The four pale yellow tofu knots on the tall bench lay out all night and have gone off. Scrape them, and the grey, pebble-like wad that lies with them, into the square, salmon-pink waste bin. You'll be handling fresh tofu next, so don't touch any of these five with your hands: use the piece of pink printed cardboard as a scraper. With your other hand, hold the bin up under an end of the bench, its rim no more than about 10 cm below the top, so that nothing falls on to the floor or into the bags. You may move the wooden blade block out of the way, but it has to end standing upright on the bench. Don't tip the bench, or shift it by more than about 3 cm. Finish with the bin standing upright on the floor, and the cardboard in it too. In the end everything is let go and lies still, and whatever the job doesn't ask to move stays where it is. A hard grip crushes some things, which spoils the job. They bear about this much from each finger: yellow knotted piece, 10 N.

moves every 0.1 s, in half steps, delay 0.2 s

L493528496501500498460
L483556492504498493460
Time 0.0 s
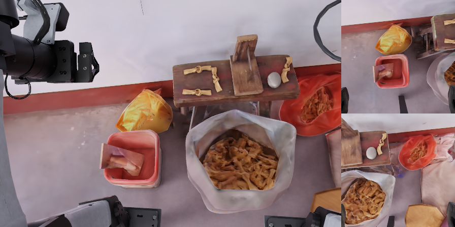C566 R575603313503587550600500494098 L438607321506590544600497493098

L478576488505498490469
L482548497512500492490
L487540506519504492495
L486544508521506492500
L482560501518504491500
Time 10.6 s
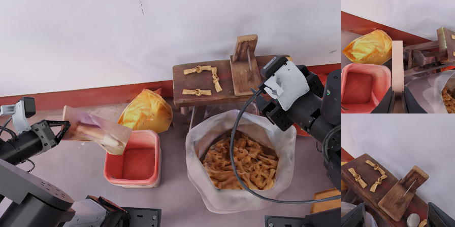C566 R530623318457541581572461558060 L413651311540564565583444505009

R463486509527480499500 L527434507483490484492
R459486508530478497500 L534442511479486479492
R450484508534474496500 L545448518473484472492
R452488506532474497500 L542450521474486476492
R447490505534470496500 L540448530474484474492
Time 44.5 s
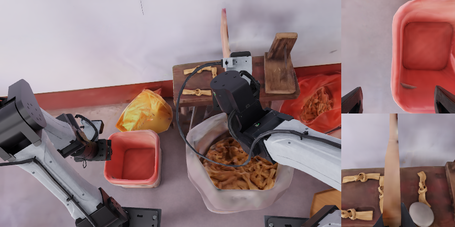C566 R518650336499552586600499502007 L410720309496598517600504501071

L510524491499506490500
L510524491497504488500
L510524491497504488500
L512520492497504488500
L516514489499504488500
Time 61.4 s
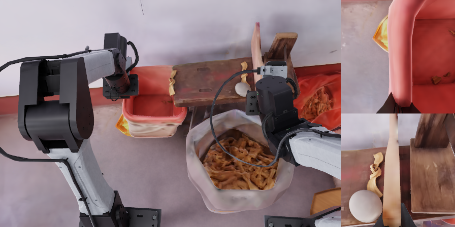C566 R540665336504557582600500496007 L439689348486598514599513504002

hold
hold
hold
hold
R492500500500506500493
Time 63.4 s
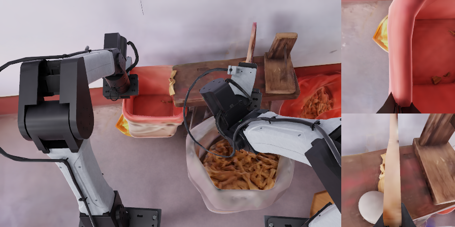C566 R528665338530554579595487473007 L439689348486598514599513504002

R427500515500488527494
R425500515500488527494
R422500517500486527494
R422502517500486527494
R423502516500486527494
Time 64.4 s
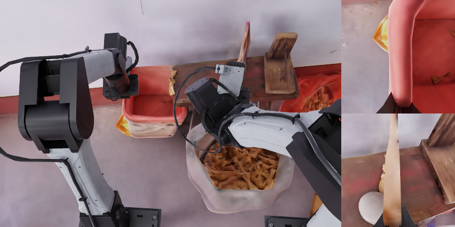C566 R523665339532553579595486471007 L439689348486598514599513504002

R436502515500486529494
R447502511498486523494
R463502509499488517494
R469502507498490515494
R471502506498490513494
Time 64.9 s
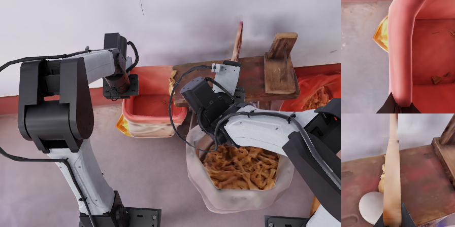C566 R518665340526554580596493473007 L439689348486598514599513504002

R476502505499492511494
R486502502499494504494
hold
R508502498
R512502497498502494493
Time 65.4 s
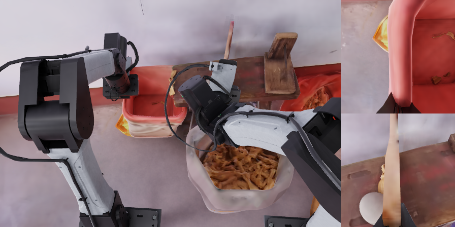C566 R513665341518556581597501477007 L439689348486598514599513504002

R512502497498502494493
R512502497498502494493
R512502497498502494493
R512502497498502494493
R512502497498502494493
R510502497498502494493
R510502497
R510502497
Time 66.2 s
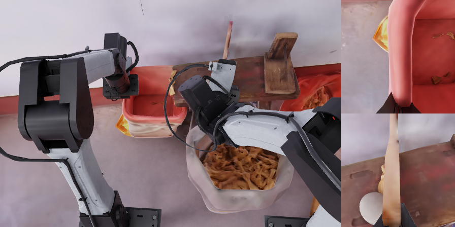C566 R513665341518556581598501478007 L439689348486598514599513504002

R510502497
R508502498
R498502494497492497493
R488502493497484497493
R479502492498476499493
R470502490498470501493
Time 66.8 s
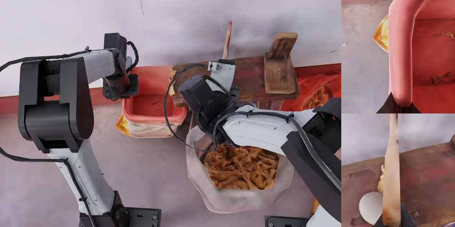C566 R513665341518556581598498479007 L439689348486598514599513504002

R457502489497466505493
R447502488498466507493
R432502489498472509493
R416502489497478511493
R400502487498480513493
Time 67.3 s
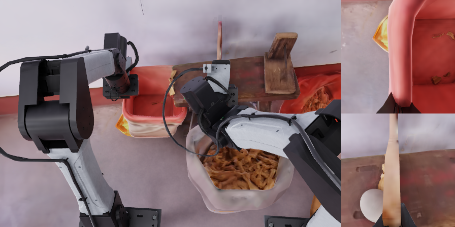C566 R510665340511556582599493492007 L439689348486598514599513504002

R395502491498486515493
R407502494500492513493
R411502495500494513493
R413502494500496515493
R413502494500496515493
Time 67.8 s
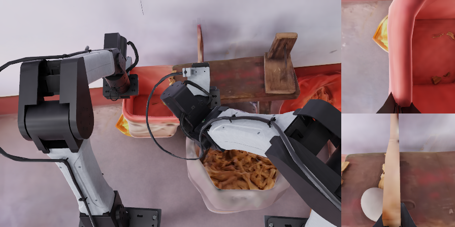C566 R497665339506556582600492498007 L439689348486598514599513504002

R413502494500496515493
R415504495500496515494
R432504495501496516494
R438504495501496516494
R440504495499496517494
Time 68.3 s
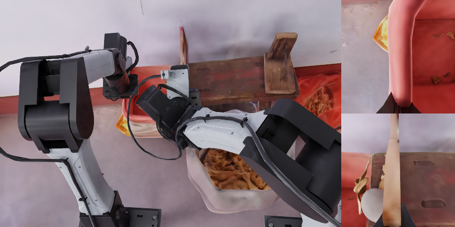C566 R486665339506556582600491499007 L439689348486598514599513504002

R434504494499496519494
R440504495499494519494
R448504494499494517494
R451504496501494516494
R446504495501494516494
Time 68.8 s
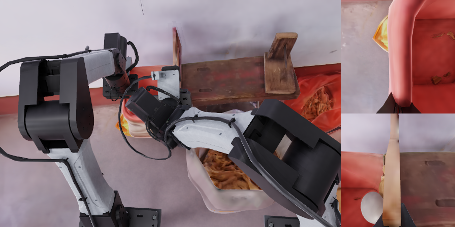C566 R482665339506557582600492498007 L439689348486598514599513504002

R446504495500494515494
R442504494501492516494
R448504494501492516494
R455504494499494517494
R457504496499494517494
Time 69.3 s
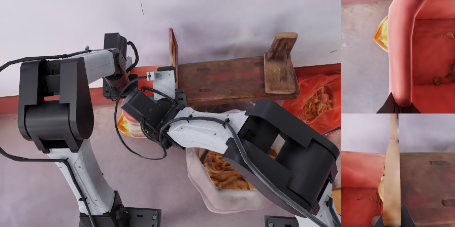C566 R479665338506556582600491499007 L439689348486598514599513504002

R457504496499494517494
R461504495501494516494
R463504496500494515494
R465504495500494515494
R468504497500494513494
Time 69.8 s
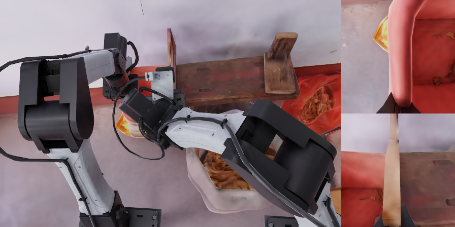C566 R478665338505556582600493499007 L439689348486598514599513504002

R479504498499496511494
R497496503
R518478518508508500494
R525472520512512499494
R524474518510510497494
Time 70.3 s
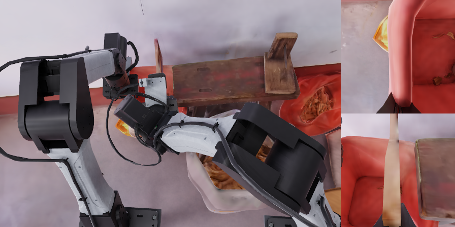C566 R470669335494561579600500507007 L439689348486598514599513504002

R523474514509510495494
R520478513507508496494
R515480508506506498494
R507484504
R504486501
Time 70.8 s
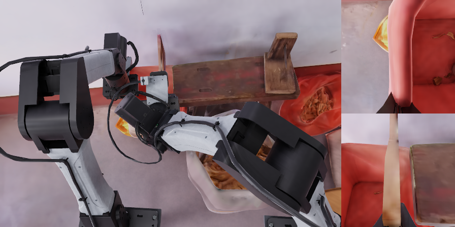C566 R472668337498558581600499503007 L439689348486598514599513504002

R501490498
hold
R501504498
R501508498
R501508498
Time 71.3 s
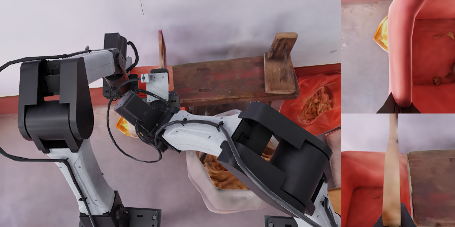C566 R473665337499557582600500502007 L439689348486598514599513504002

R499508498
R499506498
R499506498
R499506498
R499506498
R499506498
R500484477496498499493 L472498489
R500464456491496498493 L444498479
R499442438488496501493 L422498469
R495444445491496505493 L431494470
R493444440489494505493 L439486470504504501499
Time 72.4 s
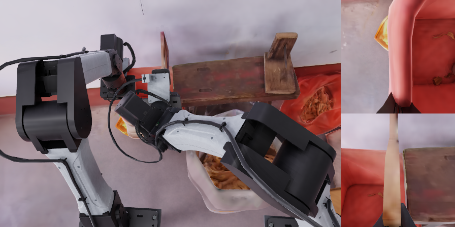C566 R474662334500559581600497502007 L433691345486598513599513505002

R494450437486494502493 L444482471506508500499
R494444429484494503493 L439482463508510500499
R491446442488496503493 L450486471506508498499
R494450435485498506493 L464490456504508501499
R499462425479500508493 L481494443504512501499
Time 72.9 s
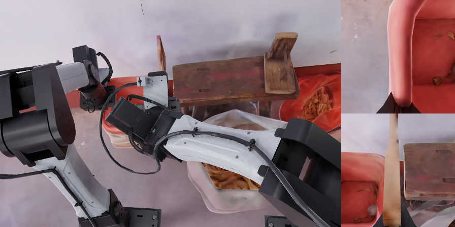C566 R474651323496563577600499506007 L419690337486598512599514505002

R499464411473498508493 L490496424504514501499
R498470428478498509493 L493496440504512499499
R500480427476502511493 L487498441504510501499
R505494424472504510493 L488498443506512500499
R503500412466504512493 L489498428507512502499
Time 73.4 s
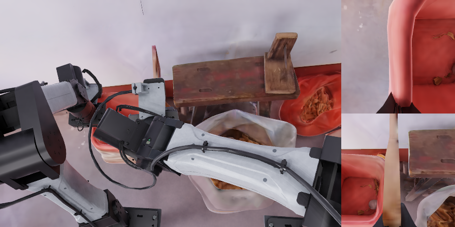C566 R474645310493572569600504506007 L415690323485598513599515500002

R500496429472502512493 L495498445504510501499
R501494425469504515493 L498516449504512499499
R500496415466506518493 L496532451504512499499
R498498415467504516493 L496536451506510498499
R494504414461504517493 L498548465504508499499
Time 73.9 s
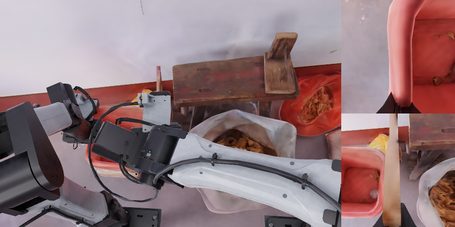C566 R474645297489582556599512502007 L413692310485598514599516496002

R495510418455506517493 L501558489506508500499
R488518431447506519493 L502572506508506500499
R481520441444504521493 L502582508508504498499
R469522465442502523493 L505558503506502498499
R463522486442502523493 L505530503506500498499
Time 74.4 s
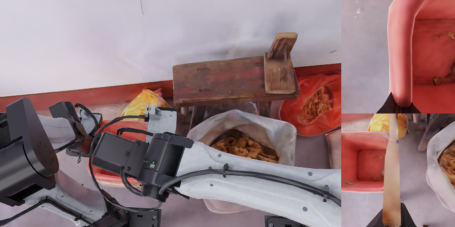C566 R472647286481591536597522496007 L412703307485598514598516493002

R454526501442502523493 L503508503506500498499
R445536504442498523493 L504506501
R442540500442496523493 L509508495
R440536501443492525493 L510508491
R437532504443492527493 L509508489
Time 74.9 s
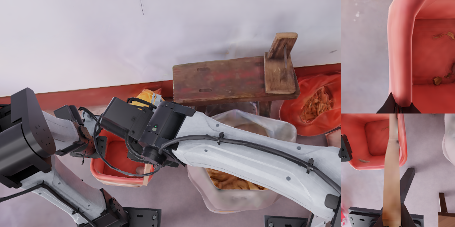C566 R468651289470595508593531481007 L411706308484597517598518493002

R435534506444492529493 L509508489
R437550506453490524493 L507508490
R440564503460490520493 L505506494
R440574503468490518493 L501502498
R454550499475492516493
